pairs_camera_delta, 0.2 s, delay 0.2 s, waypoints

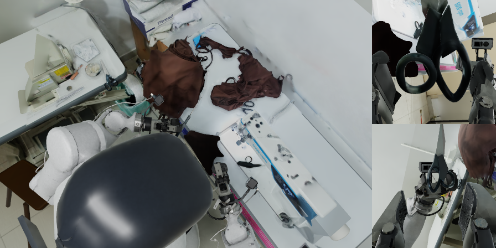R 120 152 992, -23 -96 17, 22 12 97, 58. L -27 14 1058, 99 11 12, 11 12 -99, 80. Camera 1167, 0 -34 -94

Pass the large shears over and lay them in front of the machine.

R: position x=-1 y=+0 z=+0 grip=+1 | L: position x=+60 y=+85 z=-31 rotation rx=-10.0 ry=+14.8 rz=+9.4 grip=-17
